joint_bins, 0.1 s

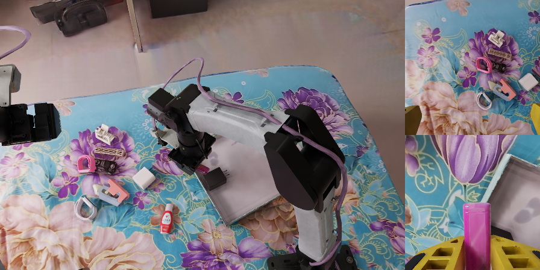R joints 41 112 87 -66 0 -4, 271 -14 75, -2 -2 -100, 71 -71 0, 19. L joints 12 77 99 -84 5 11, 276 295 314, 48 2 -88, 1 -100 -2, 94. Camera -81 19 808, 51 -8 -86, -15 -99 0

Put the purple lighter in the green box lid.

116 129 128 129 128 132 35 128 128 128 128 128 128 255
